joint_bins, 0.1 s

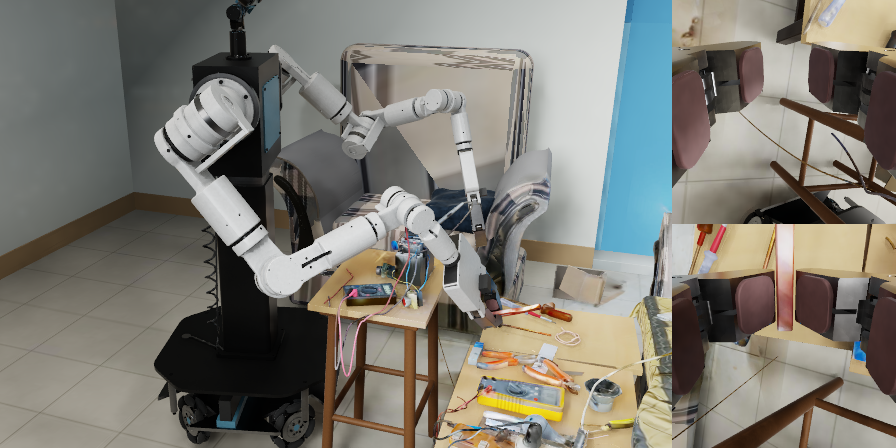R joints 130 -84 57 78 35 -68 -136, 695 -171 82, 47 46 -75, -9 -82 -56, 15. L joints -136 -81 129 -78 -46 86 -37, 682 189 141, 20 -39 -90, -11 -92 38, 40. Torso joints 16. Base. Camera 452 -1903 956, -10 93 -34, 99 10 0

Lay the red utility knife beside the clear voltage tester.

130 126 127 124 130 128 126 36 128 128 128 128 128 128 128 100 128 128 128 126
